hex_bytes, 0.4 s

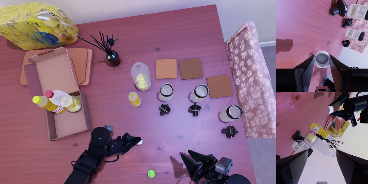R 95 689 -58, -73 36 58, -56 -81 -21, 56. L -94 762 -10, 77 60 22, 51 -78 35, 30. Camera 851, -12 96 25, 99 12 0

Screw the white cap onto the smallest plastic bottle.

8C981B93257889C5665CB70185C7D45C1710762FFE
